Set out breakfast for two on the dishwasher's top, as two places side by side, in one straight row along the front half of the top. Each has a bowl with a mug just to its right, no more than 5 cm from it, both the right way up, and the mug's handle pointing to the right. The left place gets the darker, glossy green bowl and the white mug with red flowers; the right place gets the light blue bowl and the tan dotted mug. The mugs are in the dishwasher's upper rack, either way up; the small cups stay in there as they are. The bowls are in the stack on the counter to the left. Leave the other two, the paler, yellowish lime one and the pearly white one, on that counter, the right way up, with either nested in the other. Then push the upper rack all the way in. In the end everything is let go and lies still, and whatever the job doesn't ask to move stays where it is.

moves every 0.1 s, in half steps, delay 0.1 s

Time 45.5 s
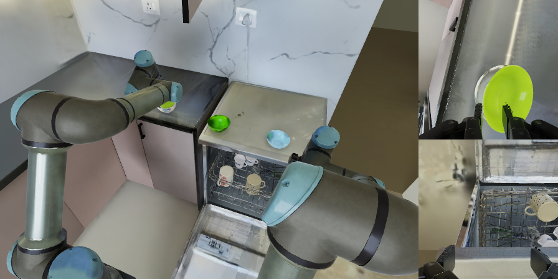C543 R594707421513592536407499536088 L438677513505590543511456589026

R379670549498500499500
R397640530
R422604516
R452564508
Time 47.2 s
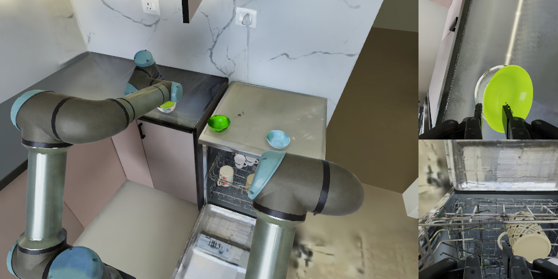C543 R572745431513593535407500536026 L438677513505590543511456589026

R507530511
R507530511
R507530511
R505530510
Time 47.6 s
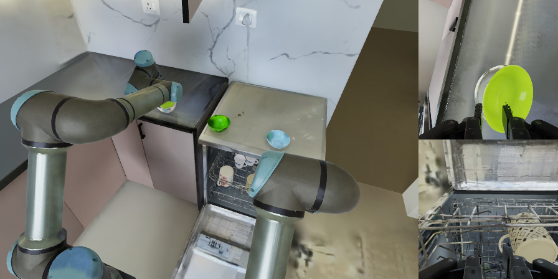C543 R573751433513593535407500536026 L438677513505590543511456589026

R506530513
R506530513
R507532511
R505532510
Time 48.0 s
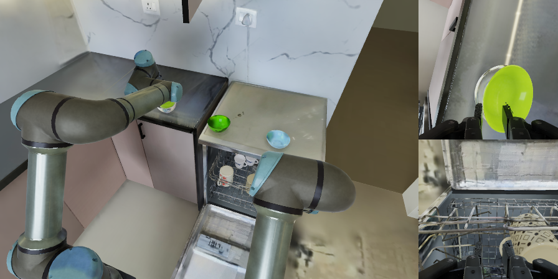C543 R574756435513593535407500536026 L438677513505590543511456589026

R505532510
R504530512
R505530510
R506530513
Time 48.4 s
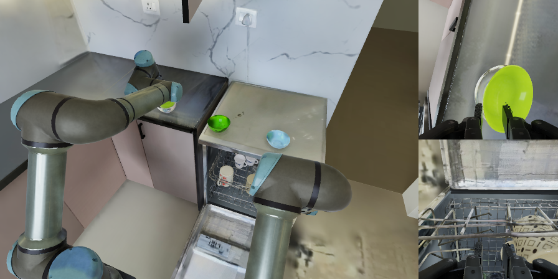C543 R575761437513593535407500536026 L438677513505590543511456589026

R505528510
R505526508
R501520498
R498512493
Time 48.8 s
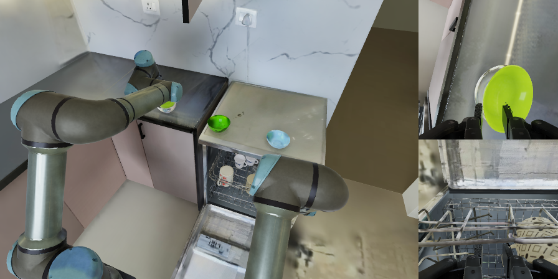C543 R576766438513593535407500536026 L438677513505590543511456589026

R495506485
R492504480
R491500478
R490498475
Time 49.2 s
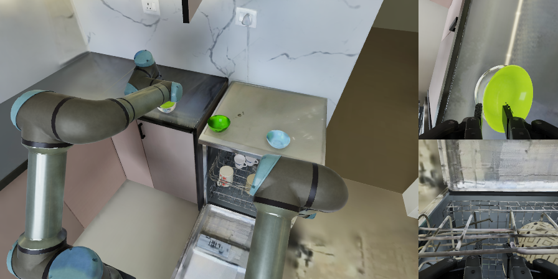C543 R575767436513593535407500536026 L438677513505590543511456589026

R489498472
R488498470
R488498470
R488498470
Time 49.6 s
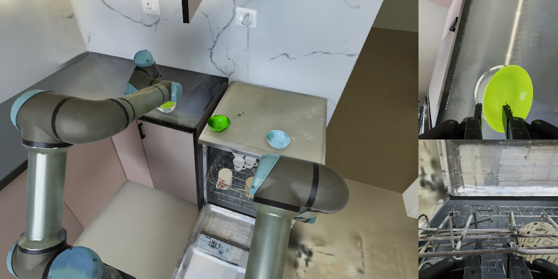C543 R573767430513593535407500536026 L438677513505590543511456589026

R488498470
R487498467
R488498468
R488498470
